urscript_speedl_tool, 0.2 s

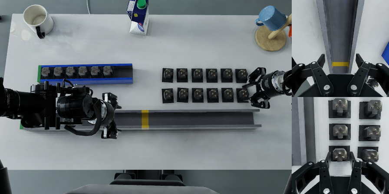R 371 869 221, -25 97 4, -1 -4 100, 45. L -84 848 122, 31 95 1, -1 0 100, 76. Camera 904, 1 97 23, 100 -1 0

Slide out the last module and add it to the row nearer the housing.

speedl(in_tool([-0.013, -0.019, -0.112, 0.00, 0.00, 0.00]), a=5) # right
rq_move(121) # right
speedl(in_tool([-0.019, 0.000, -0.099, 0.00, 0.00, 0.00]), a=5) # left
rq_move(26) # left
